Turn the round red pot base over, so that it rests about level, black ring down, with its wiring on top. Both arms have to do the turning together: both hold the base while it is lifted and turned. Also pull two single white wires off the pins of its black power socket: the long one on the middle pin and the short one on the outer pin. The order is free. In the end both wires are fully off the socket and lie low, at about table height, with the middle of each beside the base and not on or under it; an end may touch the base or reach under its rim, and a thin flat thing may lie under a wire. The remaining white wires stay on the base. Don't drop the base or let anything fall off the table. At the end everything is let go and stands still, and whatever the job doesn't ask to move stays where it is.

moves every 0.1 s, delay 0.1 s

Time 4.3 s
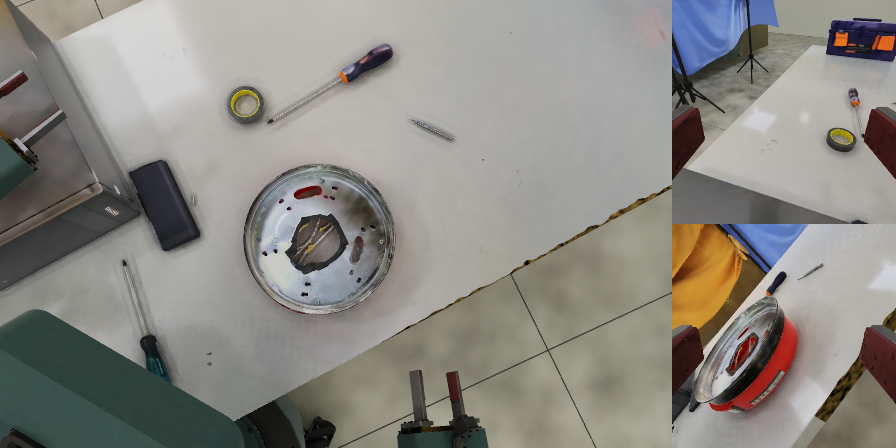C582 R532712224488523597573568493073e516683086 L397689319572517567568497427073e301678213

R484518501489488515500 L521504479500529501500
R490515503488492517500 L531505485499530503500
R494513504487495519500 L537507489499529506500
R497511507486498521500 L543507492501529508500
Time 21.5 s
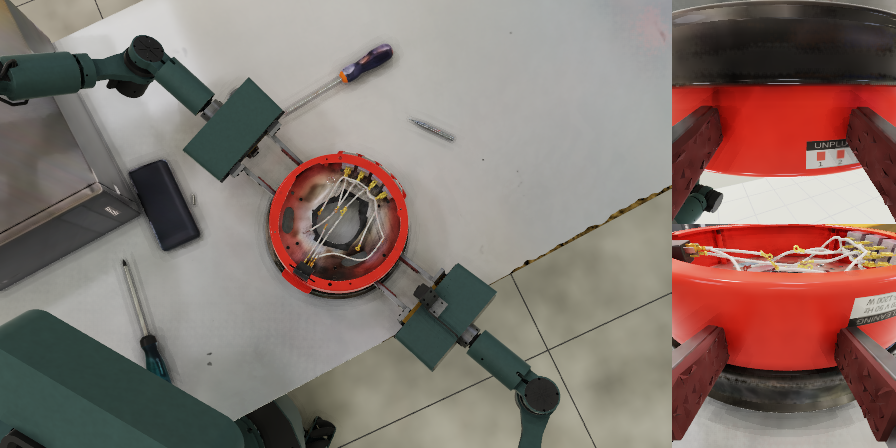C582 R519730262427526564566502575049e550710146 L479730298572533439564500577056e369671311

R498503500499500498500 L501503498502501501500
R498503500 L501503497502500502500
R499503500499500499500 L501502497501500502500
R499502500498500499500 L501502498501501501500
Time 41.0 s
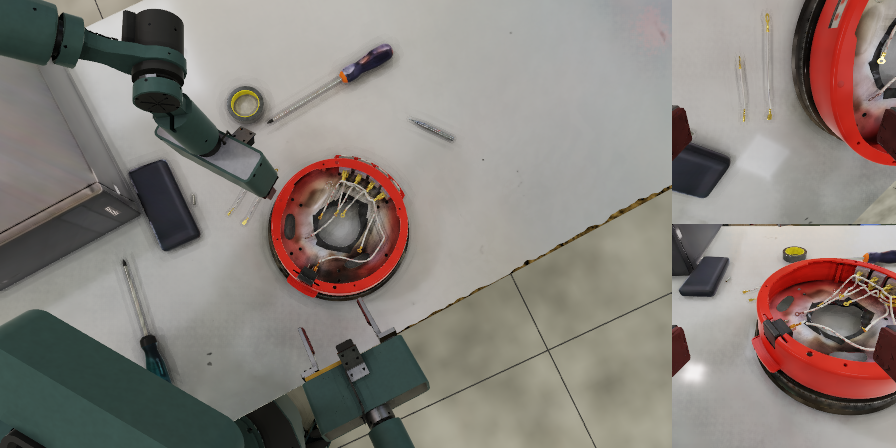C582 R496711244459544580589501545086e504703120 L464715295518598490585479452085e391604314

hold
hold
hold
hold
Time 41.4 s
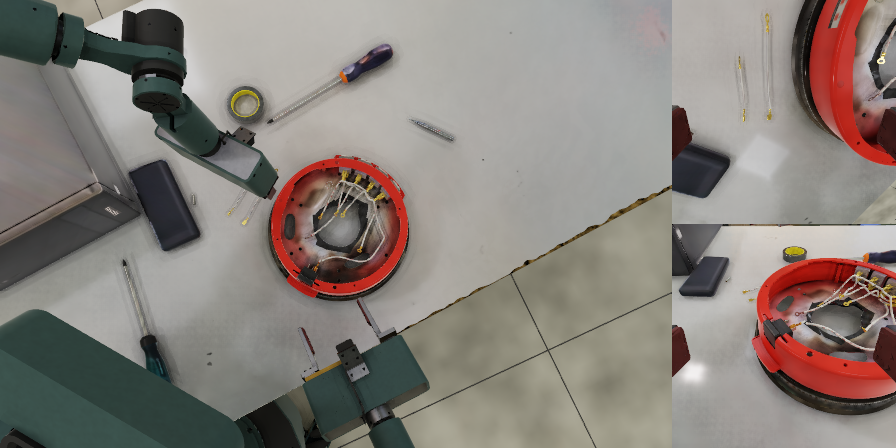C582 R496711244459544580589501545086e504703120 L464715295518598490585479452085e391604314

hold
hold
hold
hold
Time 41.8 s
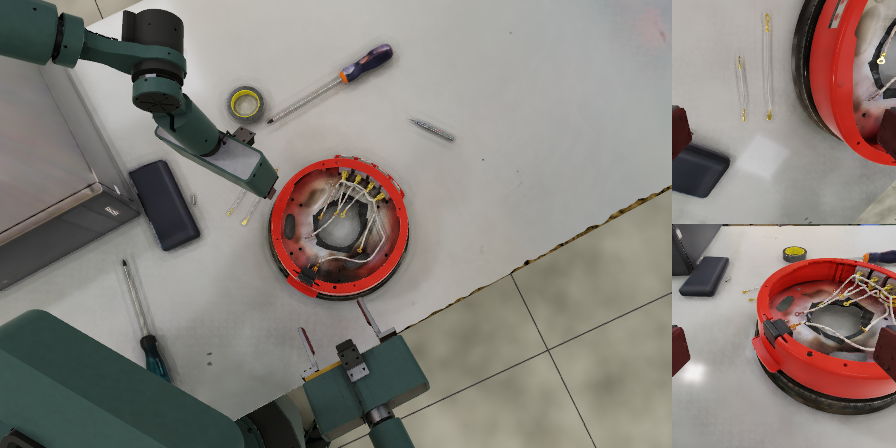C582 R496711244459544580589501545086e504703120 L464715295518598490585479452085e391604314

done
